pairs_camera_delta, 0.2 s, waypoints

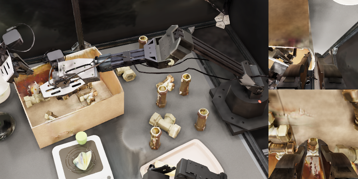R -237 21 1275, -17 33 93, -89 35 -28, 18. L -342 -63 1213, 60 21 77, -47 -69 55, 6. Camera 1022, 0 -63 -77

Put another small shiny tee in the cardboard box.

R: position x=+0 y=+0 z=+0 rotation rx=+0.0 ry=+0.0 rz=+0.1 grip=+19 | L: position x=-3 y=+5 z=+3 rotation rx=-0.6 ry=-0.4 rz=+1.2 grip=-6
